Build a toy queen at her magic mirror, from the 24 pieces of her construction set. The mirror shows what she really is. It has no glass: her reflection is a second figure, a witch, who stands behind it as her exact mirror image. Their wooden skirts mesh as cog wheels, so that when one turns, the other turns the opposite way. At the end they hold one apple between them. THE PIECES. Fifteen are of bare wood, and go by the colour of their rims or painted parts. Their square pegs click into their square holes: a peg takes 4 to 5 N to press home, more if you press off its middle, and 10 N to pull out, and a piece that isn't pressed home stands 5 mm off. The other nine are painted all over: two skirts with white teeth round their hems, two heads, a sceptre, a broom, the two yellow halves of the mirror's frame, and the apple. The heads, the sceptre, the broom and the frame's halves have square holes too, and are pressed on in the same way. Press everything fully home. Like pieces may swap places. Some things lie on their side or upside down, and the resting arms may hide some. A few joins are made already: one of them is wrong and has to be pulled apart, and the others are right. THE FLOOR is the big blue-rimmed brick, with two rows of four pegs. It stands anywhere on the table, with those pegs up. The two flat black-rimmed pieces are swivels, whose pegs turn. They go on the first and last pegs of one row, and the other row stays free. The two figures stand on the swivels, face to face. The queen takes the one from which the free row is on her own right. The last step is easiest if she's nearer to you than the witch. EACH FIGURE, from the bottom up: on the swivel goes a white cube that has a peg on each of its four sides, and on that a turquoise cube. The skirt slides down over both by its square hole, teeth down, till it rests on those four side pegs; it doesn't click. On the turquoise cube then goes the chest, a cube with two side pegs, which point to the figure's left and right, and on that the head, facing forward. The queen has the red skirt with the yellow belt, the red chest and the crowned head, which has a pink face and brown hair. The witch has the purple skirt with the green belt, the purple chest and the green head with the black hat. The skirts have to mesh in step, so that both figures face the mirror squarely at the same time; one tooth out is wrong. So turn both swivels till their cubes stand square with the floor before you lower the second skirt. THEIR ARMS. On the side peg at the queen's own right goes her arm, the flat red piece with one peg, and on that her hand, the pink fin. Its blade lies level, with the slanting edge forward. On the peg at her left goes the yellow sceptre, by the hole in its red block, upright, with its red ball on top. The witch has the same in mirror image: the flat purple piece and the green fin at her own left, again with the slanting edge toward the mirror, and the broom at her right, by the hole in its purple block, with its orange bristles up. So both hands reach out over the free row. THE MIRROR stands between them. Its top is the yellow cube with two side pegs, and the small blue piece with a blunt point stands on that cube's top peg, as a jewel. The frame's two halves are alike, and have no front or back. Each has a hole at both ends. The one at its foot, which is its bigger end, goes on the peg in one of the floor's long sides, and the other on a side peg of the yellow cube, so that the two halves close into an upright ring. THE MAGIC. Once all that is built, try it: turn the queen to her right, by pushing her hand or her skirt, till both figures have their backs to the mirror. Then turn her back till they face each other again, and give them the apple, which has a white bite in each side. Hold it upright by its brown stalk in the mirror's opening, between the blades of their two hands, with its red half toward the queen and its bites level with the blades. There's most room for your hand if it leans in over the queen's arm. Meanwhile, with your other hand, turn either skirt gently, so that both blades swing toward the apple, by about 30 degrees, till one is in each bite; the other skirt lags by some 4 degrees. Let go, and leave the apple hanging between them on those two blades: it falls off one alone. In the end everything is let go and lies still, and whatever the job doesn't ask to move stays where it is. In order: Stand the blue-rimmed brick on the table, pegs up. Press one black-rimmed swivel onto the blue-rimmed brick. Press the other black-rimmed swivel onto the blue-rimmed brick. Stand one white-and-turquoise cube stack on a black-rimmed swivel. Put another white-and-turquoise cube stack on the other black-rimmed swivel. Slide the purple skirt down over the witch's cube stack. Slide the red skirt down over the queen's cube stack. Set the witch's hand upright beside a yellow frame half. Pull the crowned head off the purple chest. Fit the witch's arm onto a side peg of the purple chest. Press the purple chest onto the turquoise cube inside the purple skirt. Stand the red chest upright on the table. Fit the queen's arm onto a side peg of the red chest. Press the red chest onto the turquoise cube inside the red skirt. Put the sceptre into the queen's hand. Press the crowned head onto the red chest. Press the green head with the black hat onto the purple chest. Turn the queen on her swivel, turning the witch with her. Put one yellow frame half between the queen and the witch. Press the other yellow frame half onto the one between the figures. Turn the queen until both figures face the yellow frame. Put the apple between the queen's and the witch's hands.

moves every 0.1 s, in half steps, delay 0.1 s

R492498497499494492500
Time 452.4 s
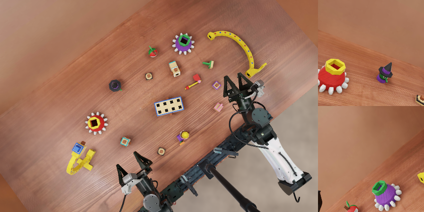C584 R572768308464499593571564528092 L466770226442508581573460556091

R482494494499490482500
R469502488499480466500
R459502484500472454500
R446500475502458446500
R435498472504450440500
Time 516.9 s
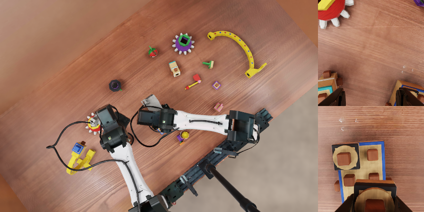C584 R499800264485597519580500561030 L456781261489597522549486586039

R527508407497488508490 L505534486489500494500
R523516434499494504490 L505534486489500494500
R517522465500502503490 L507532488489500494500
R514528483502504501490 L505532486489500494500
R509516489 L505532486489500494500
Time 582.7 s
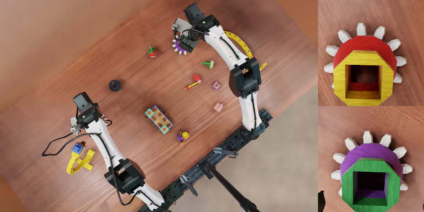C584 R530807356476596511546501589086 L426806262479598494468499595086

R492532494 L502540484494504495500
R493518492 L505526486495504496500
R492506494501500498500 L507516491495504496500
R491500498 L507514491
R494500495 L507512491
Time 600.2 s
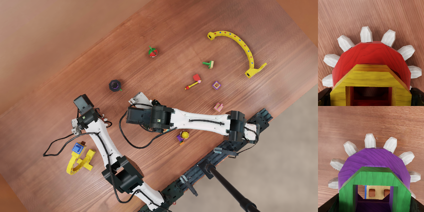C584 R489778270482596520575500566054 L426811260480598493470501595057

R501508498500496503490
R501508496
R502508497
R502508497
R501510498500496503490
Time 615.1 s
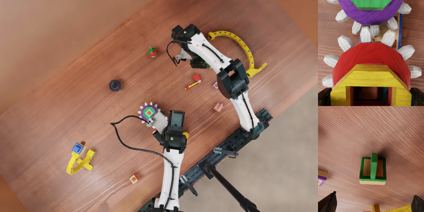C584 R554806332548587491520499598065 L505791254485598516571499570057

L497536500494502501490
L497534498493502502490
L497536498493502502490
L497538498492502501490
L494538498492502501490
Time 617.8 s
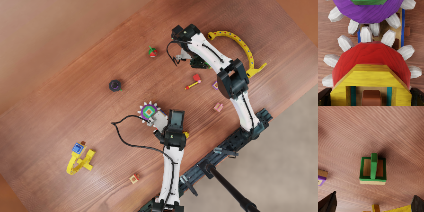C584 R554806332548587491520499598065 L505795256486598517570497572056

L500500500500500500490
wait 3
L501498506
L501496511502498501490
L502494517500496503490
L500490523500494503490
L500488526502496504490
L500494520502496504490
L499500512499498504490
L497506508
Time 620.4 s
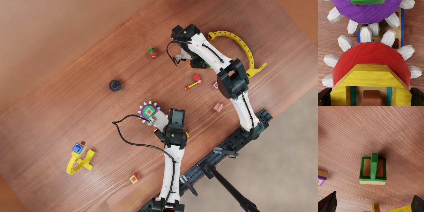C584 R554806332548587491520499598065 L506795256486598516568497573056

L503490522500492503490
L503490525502494504490
L499496517
L495502509499498504490
L496506505
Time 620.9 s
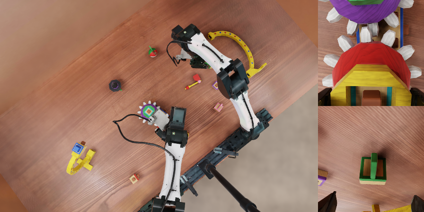C584 R554806332548587491520499598065 L507795258486598516566497575056

L496510502496498505490
L494516498495498506490
L494520495494500505490
L493524492492500507490
L493526492492500507490
L493530492492500507490
L493530492492500507490
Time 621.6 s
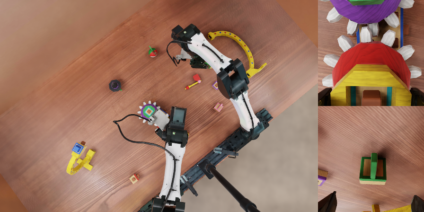C584 R554806332548587491520499598065 L507795258486598516565497576056

L493530492494500505490
L500500500500500500490
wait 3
L501498506500498500490
L501496511500494500490
L502494517502492501490
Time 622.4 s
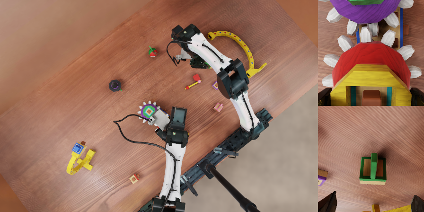C584 R554806332548587491520499598065 L507795258486598516565497576056

L503490522500490503490
L502490524500492503490
L499496517500494503490
L498502509
L498506503499498504490
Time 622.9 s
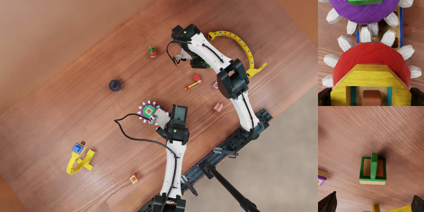C584 R554806332548587491520499598065 L507795259486598515562497579056

L496512499496498505490
L495516496495498506490
L493520492494500505490
L493524489492500507490
L493526489492500507490
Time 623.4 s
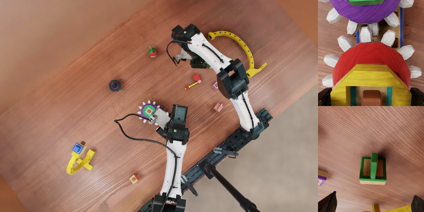C584 R554806332548587491520499598065 L508795259485598515561497579056

L493530489492500507490
L493530489492500507490
L493530489492500504490
L500500500500500500490
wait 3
L501498506500496500490
L501496511500494500490
L502494517502490501490
L503490522500490503490
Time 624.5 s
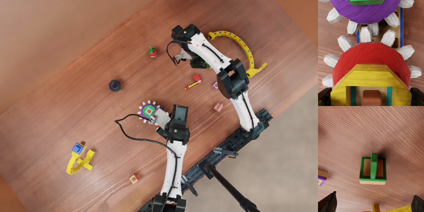C584 R554806332548587491520499598065 L508795259485598515560497580056

L503490522500490503490
L501496516500494503490
L497502508
L496506502498498503490
L494510498496498505490
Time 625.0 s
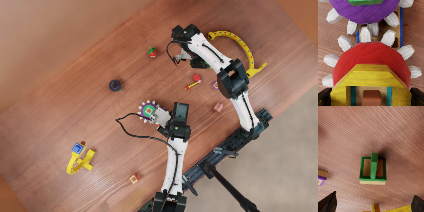C584 R554806332548587491520499598065 L508795261485598514557497582056

L494516495494500505490
L495520491494500505490
L494524488492500507490
L493526489492500507490
L493530489494500505490
L491530488492500504490
L491528488492498504490
L493528489492500504490
L495528491492500504490
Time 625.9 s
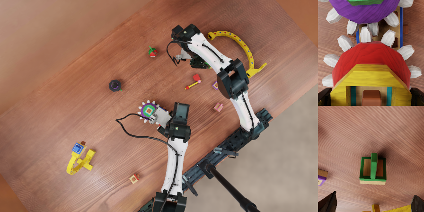C584 R554806332548587491520499598065 L508795261485598515557497582056

L495528491492500504490
L495528491492500504490
L495528491492500504490
L495528491492500504490
L495528491492500504490
L495528491492500504490
L495528491492500504490
L495528491492500504490
L496522495494500505490
L497518498495498504490
L496514502496498505490
L498510506498496503490
L498504509
L499500514
L499496517500496503490
L501490521
L501486521503496502490
L502482524505498504490
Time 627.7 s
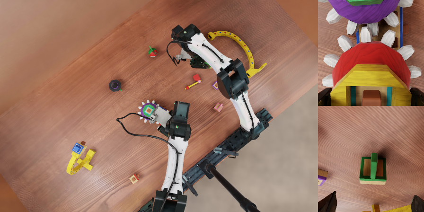C584 R554806332548587491520499598065 L509795262485598514555497583056

L501482521505498504490
L500490513
L498498506499500504490
L498504503
L497508500
L496512495496500505490
L496518492494500505490
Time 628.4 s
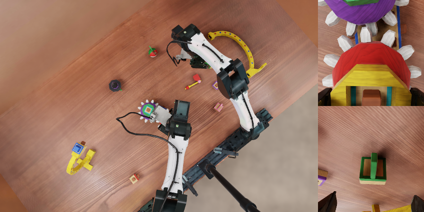C584 R554806332548587491520499598065 L509794263485598515554495584056

L494522488492500507490
L494524488492500507490
L494528488492500507490
L495524491494500505490
L493524489494500505490
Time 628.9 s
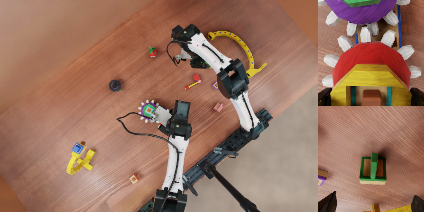C584 R554806332548587491520499598065 L509795262485598515554496584056

L493526489491500505490
L491530488491500505490
L491530488491500505490
L491530488491500505490
L494530488491500505490
L493530487491500505490
L491530488491500505490
L491530488491500505490
L491530488491500505490
L493530487491500505490
L495524491492500507490
L495520496494498505490
L496516499494498505490
L498512503496498505490
L498506509
L499502512
L501498516499498504490
L501494518
L501488521503498502490
L501484521
L501482521
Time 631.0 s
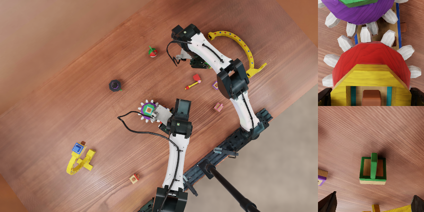C584 R554806332548587491520499598065 L510795264485598514553496584056

L501488516
L498496509
L498502503499500504490
L497508500
L495512496496500505490
L496518492494500505490
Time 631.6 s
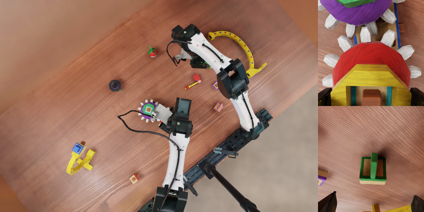C584 R554806332548587491520499598065 L510794265485598515553496585056

L494522488494500505490
L494522488494500505490
L494524488494500505490
L491526488494498505490
L491526488491498505490
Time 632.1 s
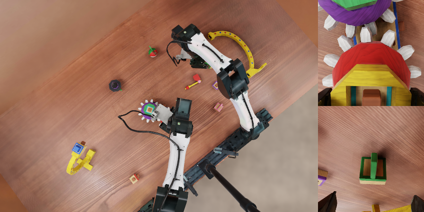C584 R554806332548587491520499598065 L510795265485598515554496584056

L493526487491498505490
L493528487491500505490
L491530485491498505490
L491530485491498505490
L491530485491498505490
L491530485489500507490
L491530485489500507490
L491530485491500505490
L491530485491498505490
L491530485491498505490
L491530485489500504490
L491526488491498505490
L495520491492498504490
L496516495494498505490
L497510498495498504490
L496504502496498505490
L496500505
L497494508498496503490
L499490512
L499486514503496502490
L499482517
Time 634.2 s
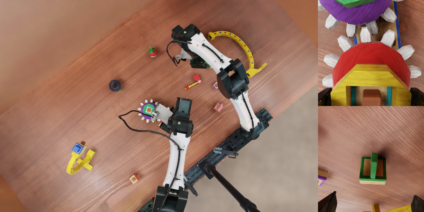C584 R554806332548587491520499598065 L510795265484598514552496585056

L501478518
L501474521506498502490
L503474522507498501490
L501474521506498502490
L502476520506498502490
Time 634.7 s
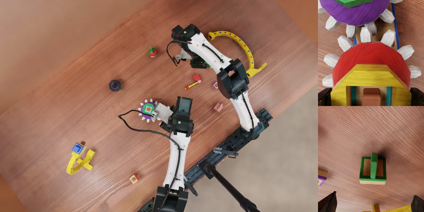C584 R554806332548587491520499598065 L510792266484598515551495586056

L502486517502494504490
L500498513496490505490
L500498513498492506490
L498500509498494506490
L495500506499498507490
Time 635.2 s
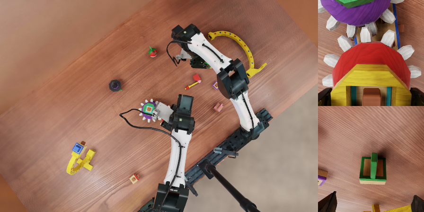C584 R554806332548587491520499598065 L511793266484598512548497588056

L494502505499498507490
L493506499497500508490
L491510495495500506490
L491514493494500508490
L490520490494500508490
L490520490494500508490
L490524490494500508490
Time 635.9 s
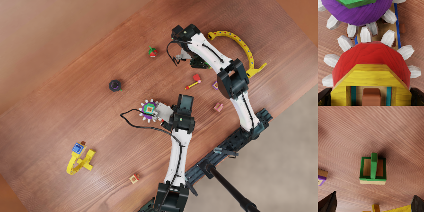C584 R554806332548587491520499598065 L511794266484598512547497588056

L489526494494500508490
L488528493494500508490
L488530493494500508490
L488530493494500508490
L489528491492500507490
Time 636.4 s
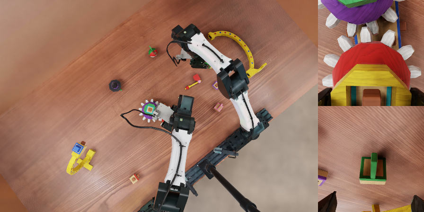C584 R554806332548587491520499598065 L511795266483598512548497588056

L492530491492500507490
L492532491491500505490
L492530491491500505490
L492530491491500505490
L492530491491500505490
L492530491491500505490
L492530491491500505490
L492530491491500505490
L492530491492500507490
L492530491491500505490
L492530491491500505514
L492530491491500505506
L492530491491500505500
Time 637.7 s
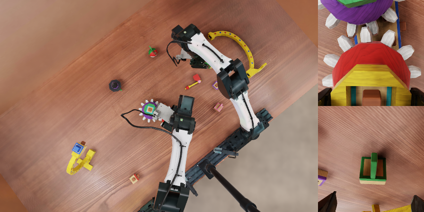C584 R554806332548587491520499598065 L511795267483598513548496588065

L490528487489500507500
L492520491492500507500
L494508495
L494504498
L492504497
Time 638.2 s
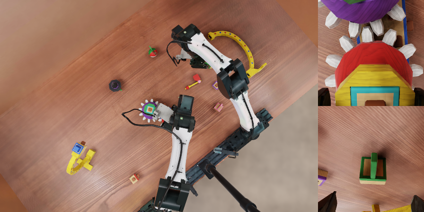C584 R554806332548587491520499598065 L511798265482598510548500588062

L492504497
L494504498
L494504498
L494504498
L494504498
L492504497
L494504498
L494504498
L494504498
L494504498
L495504496
L495504496
L495504496
L497504498
L497504498
L497504498
L497504498
L497502498
L497502498
hold
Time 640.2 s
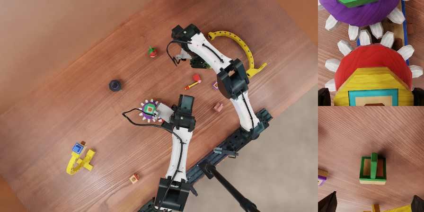C584 R554806332548587491520499598065 L511798266481598510548501588062

hold
L500502497500500500460
L500502497500500500460
L498502496498500499460
L498502496498500499460
L498502496498500499460
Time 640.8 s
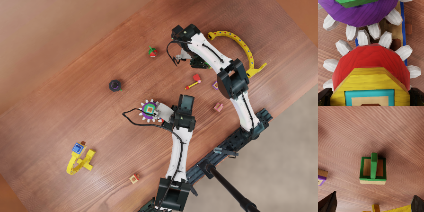C584 R554806332548587491520499598065 L511798266481598510548500588056

L498502496
L498502496
L498502496
L498502496
L498502496
L500502497
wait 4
L494484498506504499490
L490468500511510499490
L483470489510520497490
L478474483508530499490
L476476482507536501490
L479476481507540501490
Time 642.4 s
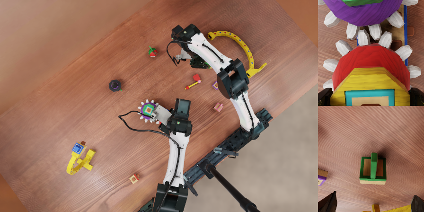C584 R554806332548587491520499598065 L507798262482598513557500582056

L479478481507542501490
L479480481506542499490
L480482480504544501490
L482482481504544501490
L487482485504538501490
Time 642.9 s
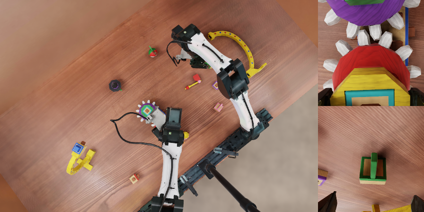C584 R554806332548587491520499598065 L502798256485598516575500566056

L489484489504532501490
L497484498506522499490
L502484501507516498490
L504494501504510498490
L503502500500506497490
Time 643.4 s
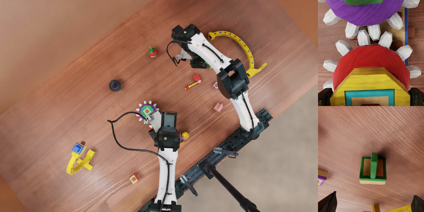C584 R554806332548587491520499598065 L501798255487598518582501557056

hold
hold
hold
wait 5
L503502500500502497514
L503502500500502497512
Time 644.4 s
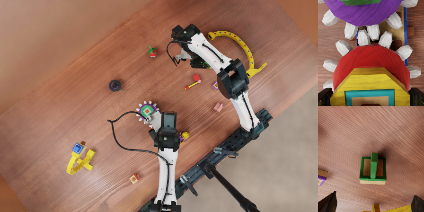C584 R554806332548587491520499598065 L501798255487598518583501556057

L503502500500502497509
L506494505
L506492505
L506492505
L508454519514502498500
L508416532524500498500
L512402527524500498500
L514394524524500498500
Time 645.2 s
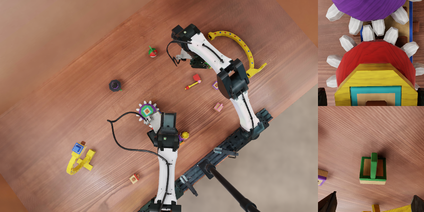C584 R554806332548587491520499598065 L500796253487598516583502556067

L515408519521500499500
L515422517518500499500
L514438518517500498500
L511448521517500498500
L510474513510500497500
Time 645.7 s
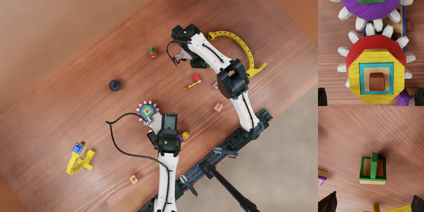C584 R554806332548587491520499598065 L501790252486598517583502556067

L509498502501500498500
L510496503
L510496503
L509494505
L509492505
L509492505
L509492505
L509492505
L509492505
L509492505
L508492503
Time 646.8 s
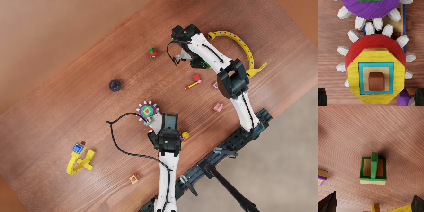C584 R554806332548587491520499598065 L501790252486598516583502556067

L505492504
L502492504
L502492504
L502492504
L502492504
L502492504
L502492504
L502492504
L502492504
L502494504
L502494504
L502494504
L502494504
L500494503
L500494503
R507502501503500502500 L500494503
R514504501506500505500 L500494503
R525522497506500502500 L500494503
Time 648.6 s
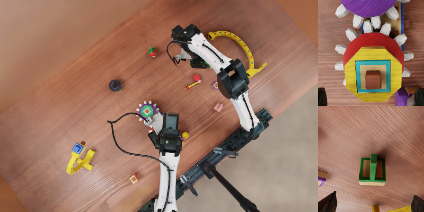C584 R554807332547588492520498598065 L502790252486598516583502556067

R536536495 L500494503
R539544495 L500494503
R538540494 L500496503
R527522498
R516506499
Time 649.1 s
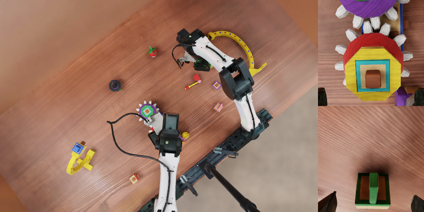C584 R559815330546588492521498598065 L502790252486598517583502556067

R513508500498498496500
R512518497496498495500
R512518497496498495500
R512516497496498495500
R512516497496498495500
R512516497496500495500
R512516497496500495500
R512516497496500495500
R512516497496500495500
R512516497496500495500
R512516497496500495500
R512516497496500495500
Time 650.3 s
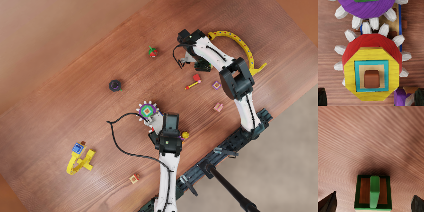C584 R560815331546588492520498598065 L502789252487598517583501556067

R510516497
R505514496
R504514498
R502514497
R502514497
R502512497
R502512497
R502512497
R502512497
R502512497
R502510497
R502506497
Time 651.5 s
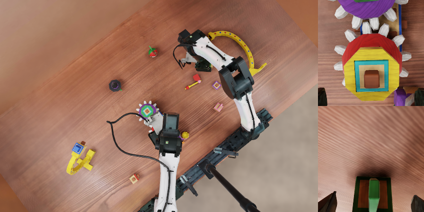C584 R561817330548587491520499598065 L502789252487598517583501556067

hold
hold
hold
R500500500500498500460
R500500500500498500460
